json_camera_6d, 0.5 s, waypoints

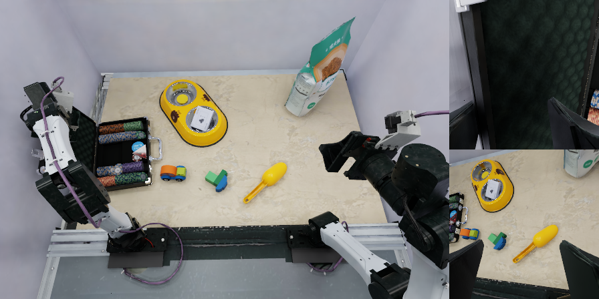R 263 -1 620, -24 -64 73, 93 6 36, 85. L -560 -43 903, -50 4 87, 86 11 49, 68. Camera 979, -1 -46 -89
{"right": {"position": [0.263, -0.001, 0.620], "rotation": [0.277, -0.765, -0.582, 0.931, 0.064, 0.358], "gripper": 0.085}, "left": {"position": [-0.560, -0.043, 0.903], "rotation": [0.077, -0.993, 0.093, 0.865, 0.113, 0.490], "gripper": 0.068}}

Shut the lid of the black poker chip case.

{"right": {"position": [0.263, -0.001, 0.620], "rotation": [0.276, -0.764, -0.583, 0.932, 0.063, 0.358], "gripper": 0.085}, "left": {"position": [-0.442, -0.066, 0.919], "rotation": [0.129, -0.989, 0.077, 0.807, 0.150, 0.571], "gripper": 0.068}}
